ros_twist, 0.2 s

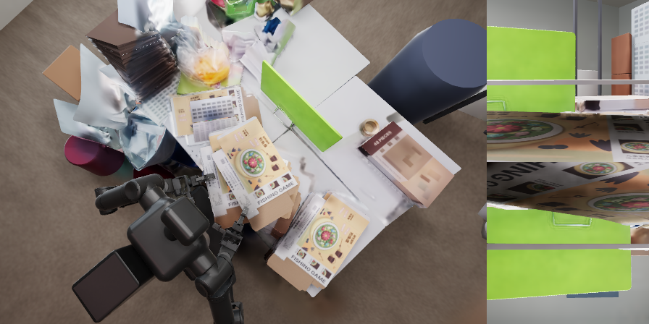R 254 -121 156, 92 39 1, -1 0 100, 5. L 236 143 156, 91 -40 0, 0 0 -100, 42. Camera 253 -105 1484, 13 14 -98, 75 -66 0

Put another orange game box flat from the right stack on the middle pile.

right_twist: {linear: {x: 0.000, y: 0.000, z: 0.000}, angular: {x: 0.00, y: 0.00, z: 0.00}}
right_gripper: {position: 0.000}
left_twist: {linear: {x: 0.027, y: -0.014, z: -0.002}, angular: {x: 0.01, y: 0.01, z: 0.00}}
left_gripper: {position: 0.042}
